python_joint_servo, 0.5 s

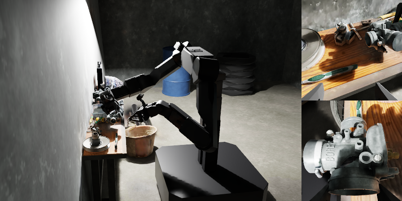R joints -49 20 52 -49 -92 62 70, 588 -51 68, -23 84 -50, 88 -4 -48, 47. L joints 9 -35 -43 129 21 31 -46, 488 120 128, 83 -35 -43, -39 -92 -1, 54. Torso joints 200. Base. Camera 622 1687 796, -14 -93 -34, -99 15 0
right.servo_j([-0.851, 0.354, 0.902, -0.863, -1.599, 1.085, 1.228])
right.gripper.move(0.047)
left.servo_j([0.156, -0.605, -0.744, 2.249, 0.373, 0.546, -0.810])
left.gripper.move(0.054)
torso.move(0.200)
base.move(0.000, 0.000, 0.000)

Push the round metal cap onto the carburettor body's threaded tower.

right.servo_j([-0.852, 0.357, 0.821, -0.925, -1.276, 1.131, 1.083])
right.gripper.move(0.034)
left.servo_j([0.155, -0.605, -0.743, 2.251, 0.372, 0.546, -0.812])
